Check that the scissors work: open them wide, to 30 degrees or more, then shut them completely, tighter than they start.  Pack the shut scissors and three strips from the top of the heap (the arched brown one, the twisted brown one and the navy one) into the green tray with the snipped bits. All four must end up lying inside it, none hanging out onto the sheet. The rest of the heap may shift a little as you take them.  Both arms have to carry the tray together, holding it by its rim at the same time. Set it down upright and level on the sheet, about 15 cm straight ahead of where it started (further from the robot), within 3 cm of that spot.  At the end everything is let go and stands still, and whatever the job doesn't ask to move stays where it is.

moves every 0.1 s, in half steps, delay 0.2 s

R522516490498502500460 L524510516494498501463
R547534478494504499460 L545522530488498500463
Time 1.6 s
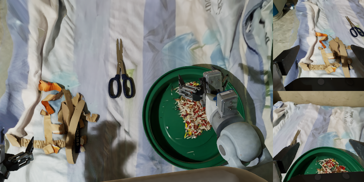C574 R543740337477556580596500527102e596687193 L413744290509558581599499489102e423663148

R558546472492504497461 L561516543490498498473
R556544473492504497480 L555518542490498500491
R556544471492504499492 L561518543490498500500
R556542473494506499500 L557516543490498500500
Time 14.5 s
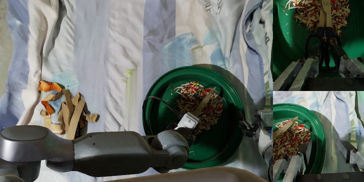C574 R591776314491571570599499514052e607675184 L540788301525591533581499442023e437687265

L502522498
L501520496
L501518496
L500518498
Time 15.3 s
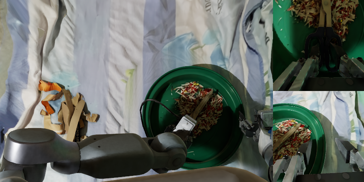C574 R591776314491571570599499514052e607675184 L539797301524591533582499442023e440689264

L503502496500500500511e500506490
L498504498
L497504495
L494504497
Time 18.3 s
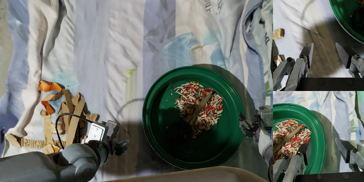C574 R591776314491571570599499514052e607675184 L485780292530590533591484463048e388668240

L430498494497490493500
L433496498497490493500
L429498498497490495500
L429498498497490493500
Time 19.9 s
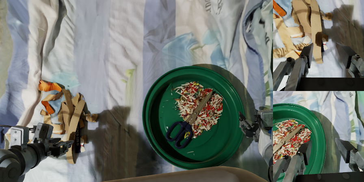C574 R591776314491571570599499514052e607675184 L442778289534587535594470482048e372645220

L486500502498498498500
L484498501
L489498502
L495498503
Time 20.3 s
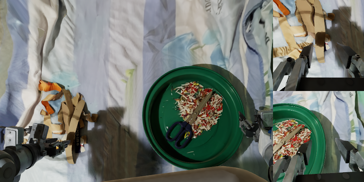C574 R591776314491571570599499514052e607675184 L439778289535587535594469483048e372644219

L501498504
L501498504
hold
hold
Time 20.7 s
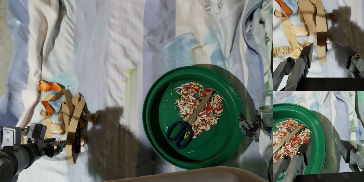C574 R591776314491571570599499514052e607675184 L438778289535587535594469484048e372644219

hold
L508524510
L519548520
L524558523
L519562520
L514550515
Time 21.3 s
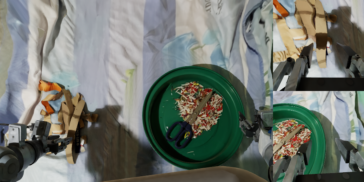C574 R591776314491571570599499514052e607675184 L442785293535587535593468484048e374650222

L511538508
L502520500500500502460
L501508496500500500460
L499504496500500500464
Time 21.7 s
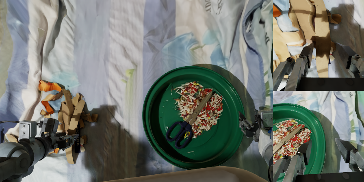C574 R591776314491571570599499514052e607675184 L444792296535587535594469484042e377657226

L499504496500500500470
L501502496500500500470
L501502494500500502470
L501472496
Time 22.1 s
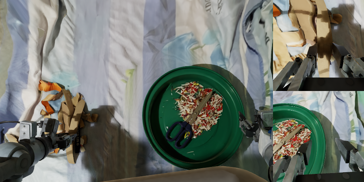C574 R591776314491571570599499514052e607675184 L444792296535587536594469484031e377657226

L503440496
L515420507
L532414512e484470475
L539430509e491482480
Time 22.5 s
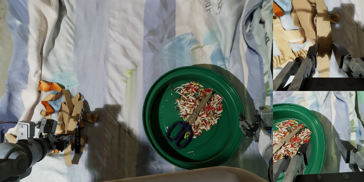C574 R591776314491571570599499514052e607675184 L443784295533588535594470485031e375652224

L531448508
L518474501
L507488505
L499496504
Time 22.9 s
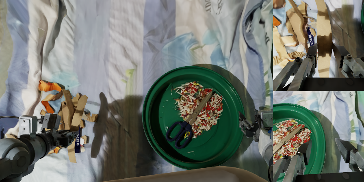C574 R591776314491571570599499514052e607675184 L449774296534587535594469484031e373649221

L499496504
L499496504
L497498504
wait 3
L530500503
L560500507500502500490
L586496505499506496490
L581496504
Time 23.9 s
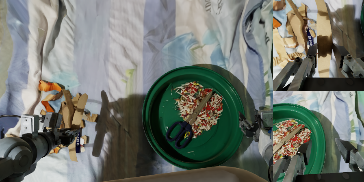C574 R591776314491571570599499514052e607675184 L452774297533587536594470485031e374650222

L576498505
L579498504500504498490
L579500504e530550511
L577500503500504500490e535552510
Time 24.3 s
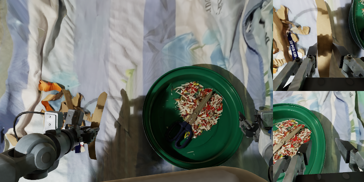C574 R591776314491571570599499514052e607675184 L467773298535587535594469483031e379659227

L577500501
L577500503500504498490
L577500503
L573502503500504500490
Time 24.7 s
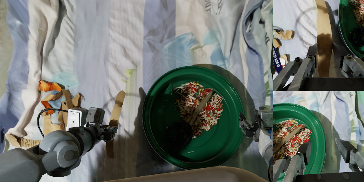C574 R591776314491571570599499514052e607675184 L482773300536587534593469481031e385668231

L573502503
L575502503e549546513
L573502503498504500490e551546509
L573502503
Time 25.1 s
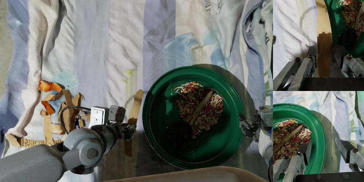C574 R591776314491571570599499514052e607675184 L499773301536587534593470478031e395678236

L572502509500502500490
L572504505
L573504503500504498490
L573504503
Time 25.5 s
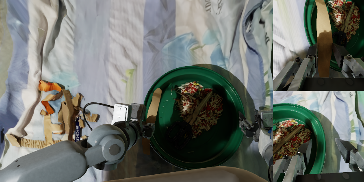C574 R591776314491571570599499514052e607675184 L514773302537587532592469477031e406686240

L570504504500504500490
L572502505
L570502508500502502490
L570502504500504502490
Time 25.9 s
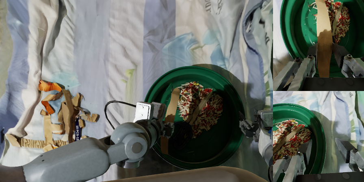C574 R591776314491571570599499514052e607675184 L527773303539587532591468475031e416690244

L570504504
L570506504500504500490
L572506505
L560524507
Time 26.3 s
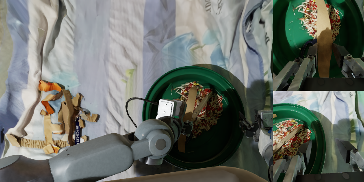C574 R591776314491571570599499514052e607675184 L543773304539587530591468473031e430694249

L548538504
L524534500
L511534498
L505538497
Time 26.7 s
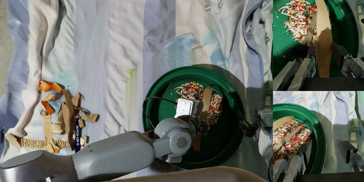C574 R591776314491571570599499514052e607675184 L553777306539587530591469472031e439696251

L503538494
L503530494
L505522495
L503520494
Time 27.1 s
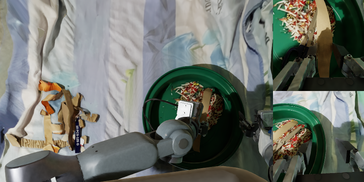C574 R591776314491571570599499514052e607675184 L553783306539587530591469472031e441696251

L505518495
L505516497
L505516495
L505516495
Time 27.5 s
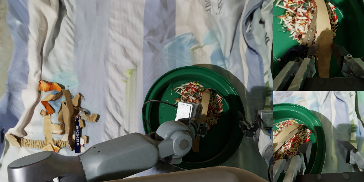C574 R591776314491571570599499514052e607675184 L553787306539587530591469472031e443697251

L505510495500502500516
L505504495500502500516
L505502497500502500514
L505502497500502500505
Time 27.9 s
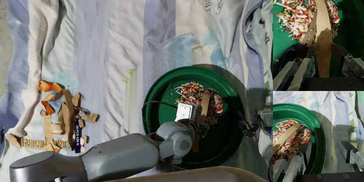C574 R591776314491571570599499514052e607675184 L553789306539587530591469472042e443697251

L505500497
L504498499
hold
hold
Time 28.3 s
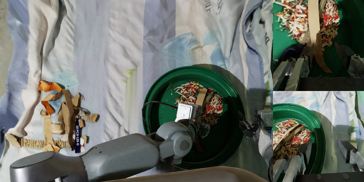C574 R591776314491571570599499514052e607675184 L554789305539587530591469472046e443697251

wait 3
L482470489
L463440477
L446448484500494498478
L441468492501488496478
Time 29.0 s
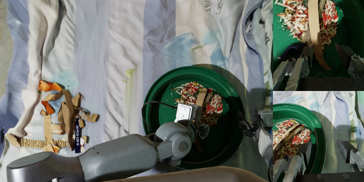C574 R591776314491571570599499514052e607675184 L551785304539587530591470471046e440696250

L432486496498486498485
L431492500498488500500
L430494504500488500500
L428500504498486500500e454496459
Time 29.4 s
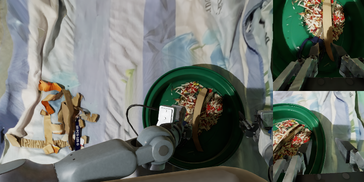C574 R591776314491571570599499514052e607675184 L538780303537587533592469478025e428695245

L429502502498486500500e457496456
L428500504500486498500
L428498504500486498500
L426500503500486500500
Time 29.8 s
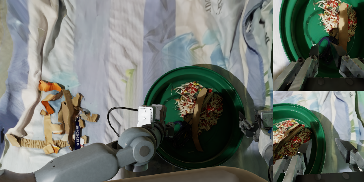C574 R591776314491571570599499514052e607675184 L524779304535587536594468486025e419694239

L430498504498486498500
L430500504498488498500
L428500506500488500500e464486461
L428500504500486500500e469486458
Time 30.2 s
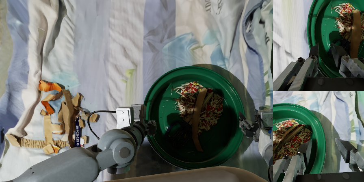C574 R591776314491571570599499514052e607675184 L508779306531586540594467496025e409690232

L429502502498486500500
L426500503498486500500
L426498505500486498500
L428500504500486498500
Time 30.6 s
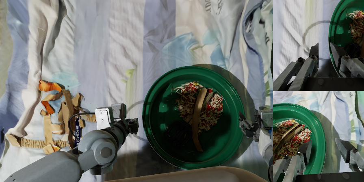C574 R591776314491571570599499514052e607675184 L493779307528586542594467505025e402686226

L426502503498486500500
L428500504498488500500e475482467
L428500506500488500500e478482466
L426502503500486500500
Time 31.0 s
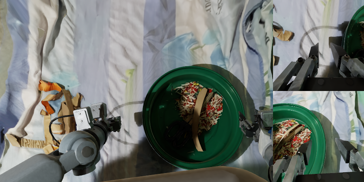C574 R591776314491571570599499514052e607675184 L481779308525586544593466512025e396682222

L424502503500486500500
L426500505500486500500
L426500503498486500500
L424500505498486500500
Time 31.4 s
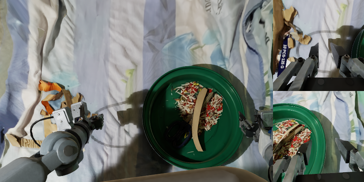C574 R591776314491571570599499514052e607675184 L464779310521586547592466522025e390676216

L422502505500486500500
L430504504500488500500e488484476
L441504500500490502500e492488478
L449502501500490502500
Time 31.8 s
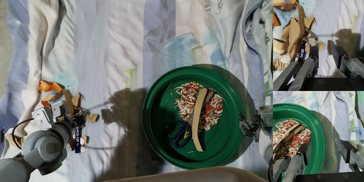C574 R591776314491571570599499514052e607675184 L452778311518586549589465529025e387672214

L470502499
L474502499498496500500
L474502497498496498500
L467502500500494500500
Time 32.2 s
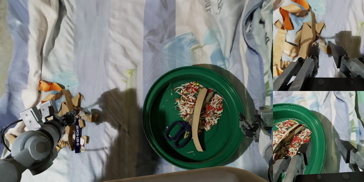C574 R591776314491571570599499514052e607675184 L445778312515586549588465533025e385670211

L476504498
L480504498
L478502498500496502500
L476502498
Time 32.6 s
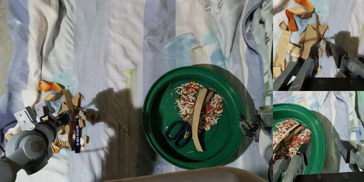C574 R591776314491571570599499514052e607675184 L441779312515585550587465535025e384669210

L480502497498496500500
L484502499
L490502498
L494502497
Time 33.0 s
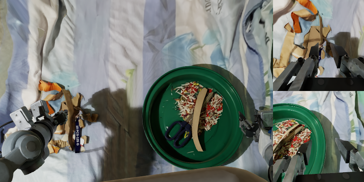C574 R591776314491571570599499514052e607675184 L438778312513586550586465537025e383668210

L494502497
L494502497
L494502497
L496502497
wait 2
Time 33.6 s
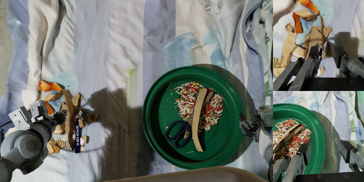C574 R591776314491571570599499514052e607675184 L437779312513586550586465537025e384669211

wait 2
L502522514
L503546529
L508558538
L504558535
L503546529
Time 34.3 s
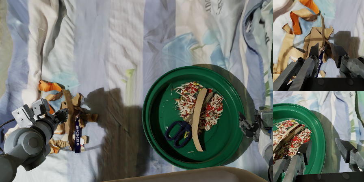C574 R591776314491571570599499514052e607675184 L438786316513586550586465537025e387673213

L502534521
L502516513500500502476
L503506507500500502476
L504500503502502500486
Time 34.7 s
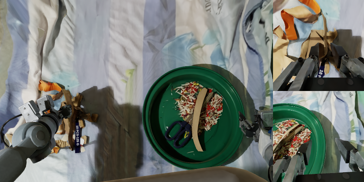C574 R591776314491571570599499514052e607675184 L438793320513586549586466538015e392678217

L504502499
L503504496
L501504494
L501504496
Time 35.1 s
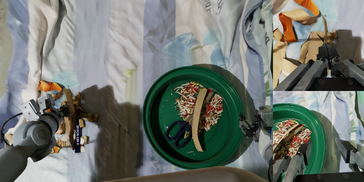C574 R591776314491571570599499514052e607675184 L439793321513585550586465537001e392678217

L501504496
L501474496
L503442496
L517416507e483482481
L534408516e491490484
L538426513
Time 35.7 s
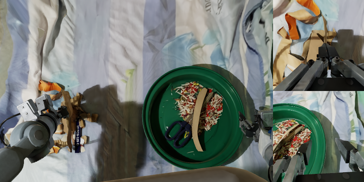C574 R591776314491571570599499514052e607675184 L438785320512587549587467538001e389675215

L530442513
L517468509
L508482512
L500490510
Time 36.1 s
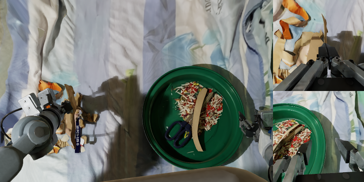C574 R591776314491571570599499514052e607675184 L444775320513586549586466537001e388674214

L500490510
L500490510
L500490510
L501492506
L499496504
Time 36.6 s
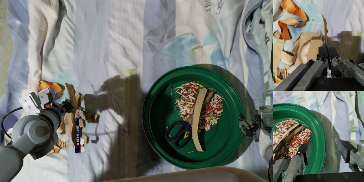C574 R591776314491571570599499514052e607675184 L444774321513586550586466537001e388674214

hold
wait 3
L530500501500506500500
L560500503500512500500
L579500502498516498500
